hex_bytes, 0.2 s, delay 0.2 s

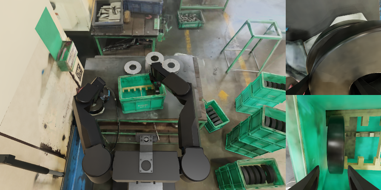R 104 1047 719, 9 99 -13, -99 8 -13, 43. L -362 1172 652, -18 97 -16, -37 -22 -90, 53. Camera 1245, 0 86 51, 100 0 0

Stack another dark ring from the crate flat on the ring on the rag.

80480F83D83F8048019387F17FA7F97F57DF7FA3E7
